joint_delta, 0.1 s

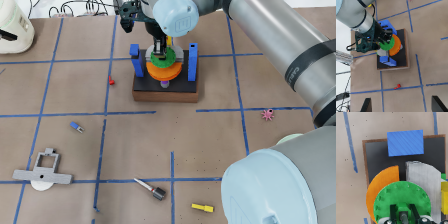R joints 111 -52 60 -100 -90 -64, 661 16 190, 1 0 -100, 100 -9 1, 22. L joints -73 -82 -84 -94 62 113, 520 255 491, 30 -41 -86, -93 7 -35, 81. Camera 177 -28 802, 42 4 -91, -1 -100 -5

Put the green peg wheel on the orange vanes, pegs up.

R499503505494500499488 L500500500500500500501
